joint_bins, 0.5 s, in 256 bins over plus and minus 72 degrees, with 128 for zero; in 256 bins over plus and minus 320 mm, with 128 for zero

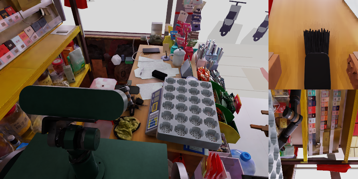R joints 117 -28 95 83 149 -93 22, 317 -509 292, 11 99 0, 0 0 100, 72. L joints 19 119 -27 -30 -3 61 -63, 725 14 29, 76 -3 -65, -4 -100 0, 36. Base. Camera -81 -110 772, 73 9 -68, 11 -99 -2

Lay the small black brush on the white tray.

128 128 128 128 128 128 128 255 128 129 129 131 128 125 128 124 128 128 128
